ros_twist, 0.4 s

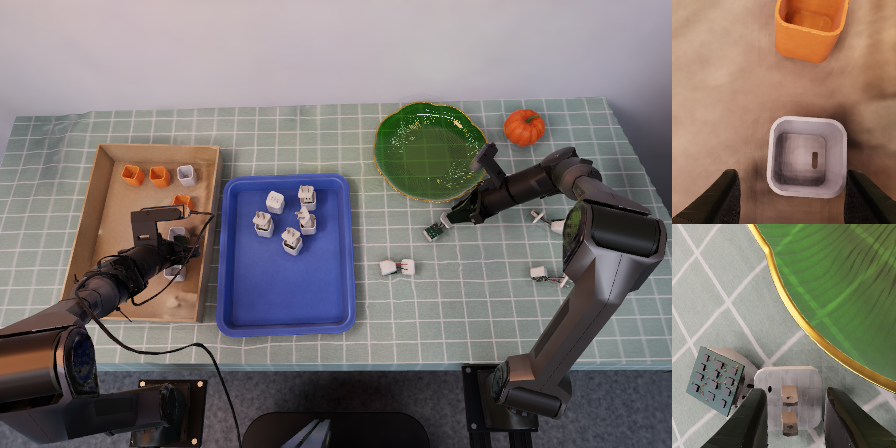R 344 -261 37, -3 65 -76, 70 -53 -49, 21. L 301 309 39, 52 -3 -85, 0 -100 4, 43. Camera -3 -2 900, 36 -1 -93, -4 -100 0

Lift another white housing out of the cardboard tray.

right_twist: {linear: {x: 0.000, y: 0.000, z: 0.002}, angular: {x: 0.00, y: -0.01, z: -0.01}}
right_gripper: {position: 0.021}
left_twist: {linear: {x: 0.013, y: 0.001, z: -0.029}, angular: {x: 0.00, y: 0.04, z: -0.01}}
left_gripper: {position: 0.042}
